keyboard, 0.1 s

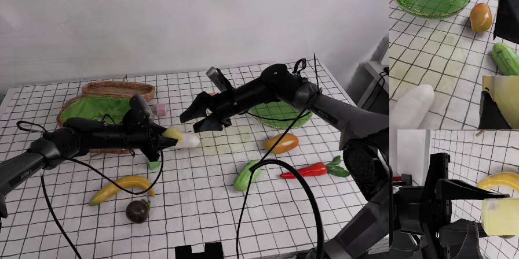R -12 471 429, -85 52 -6, 50 84 19, 57. L -68 508 411, 79 49 37, 44 -3 -90, 28. Camera 715, -1 76 65, 100 1 0

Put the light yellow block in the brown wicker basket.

R> d8 r4 w1 e1 L> x28
